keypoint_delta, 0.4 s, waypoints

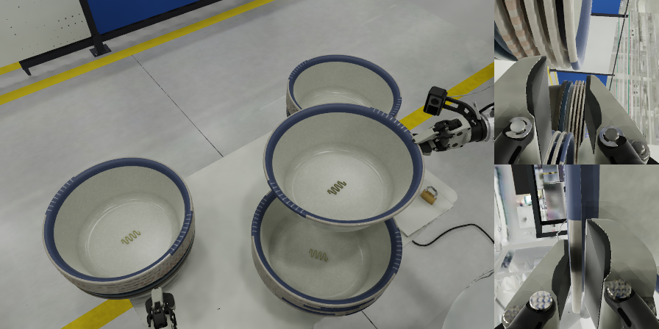R 392 678 604, -97 15 -18, 15 99 2, 8. L -189 823 298, -30 14 94, -4 -99 13, 19. Camera 1043, 0 78 62, 100 0 0

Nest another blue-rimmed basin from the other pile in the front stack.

R448520469522502437518485438 L498500542452495481455504480
